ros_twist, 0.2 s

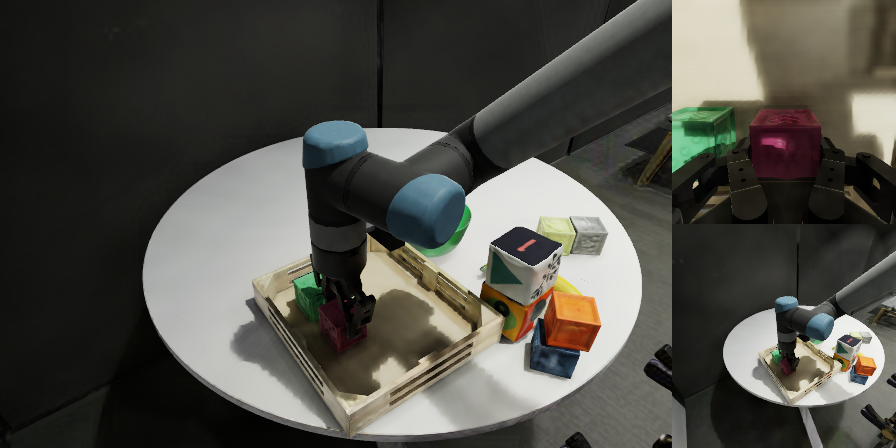R 600 262 53, 0 1 -100, -100 4 0, 48. Camera 208 521 555, 69 -45 -57, -57 -82 -5

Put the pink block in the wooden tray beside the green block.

twist: {linear: {x: 0.000, y: -0.001, z: -0.018}, angular: {x: 0.00, y: 0.00, z: 0.00}}
gripper: {position: 0.014}
